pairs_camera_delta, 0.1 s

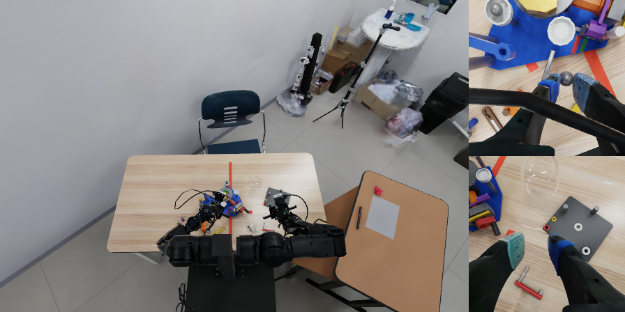R 190 235 1206, -25 -28 93, 94 -29 17, 20. L -79 277 1282, 20 13 97, 89 39 -24, 13. Camera 1359, -1 -53 -85

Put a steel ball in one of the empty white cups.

R: position x=+0 y=+0 z=+0 rotation rx=-0.1 ry=+0.1 rz=+0.1 grip=+1 | L: position x=+9 y=-22 z=+10 rotation rx=+1.5 ry=+2.1 rz=+0.5 grip=-13
